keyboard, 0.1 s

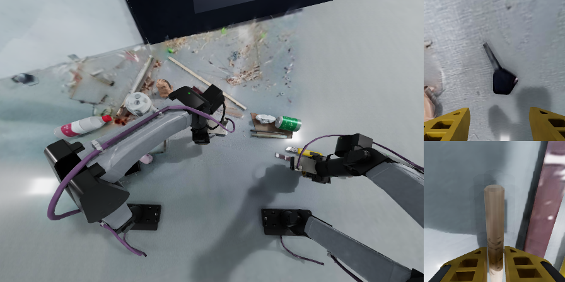R 393 541 22, -1 100 -2, 23 3 97, 11. L -47 490 177, 4 100 4, 3 4 -100, 49. Camera 571, -2 96 28, 100 2 0

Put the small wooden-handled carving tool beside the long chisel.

R> r1 x6
